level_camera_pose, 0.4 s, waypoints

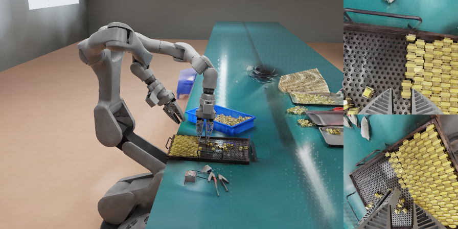R 44 647 1688, 59 80 -8, -64 53 55, 29. L 159 752 1677, -10 97 -22, -99 -9 6, 25. Camera 815, 0 34 94, 100 0 0
R511662672559580492436553555029 L540688669490597478401491506025

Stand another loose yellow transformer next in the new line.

R511662672559580492436553555030 L550687681506597477409496458026
